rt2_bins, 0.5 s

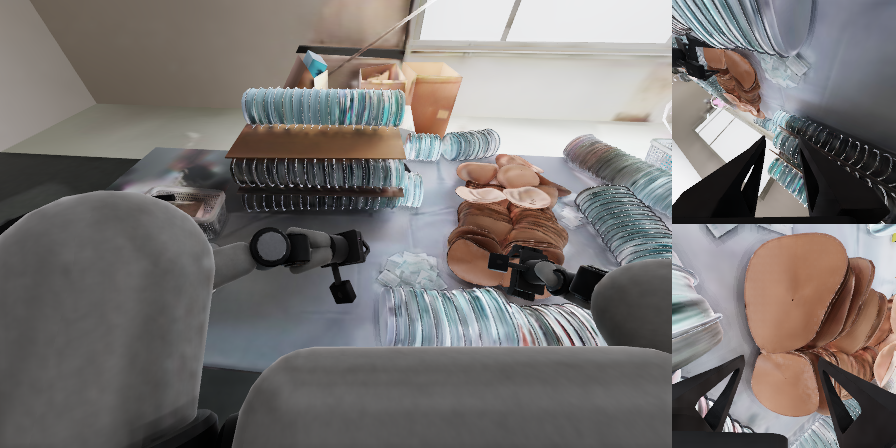R 468 -427 90, 55 1 -84, 81 -27 52, 89. L 440 6 225, 48 -58 -66, 22 81 -55, 39. Base. Camera 62 60 699, 70 0 -71, 0 -100 0

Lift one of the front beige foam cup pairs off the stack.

0 128 122 115 137 123 134 0 128 128 128 128 128 128 143 128 128 128
